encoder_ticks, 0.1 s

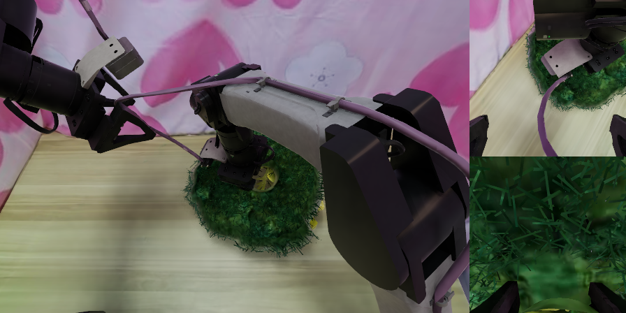R joints 40 128 104 -72 7 -32, 324 16 77, 1 -16 -99, 95 -30 5, 46. L joints 12 87 86 -75 37 57, 316 195 271, 31 -55 -78, -78 -61 12, 90. Camera 55 5 578, 54 8 -84, 9 -100 -4
2507,3503,3229,1234,2132,1687,46,2186,3037,3027,1190,2469,2699,90

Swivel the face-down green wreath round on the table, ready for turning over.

2495,3475,3188,1254,2132,1677,46,2186,3037,3027,1190,2469,2699,90
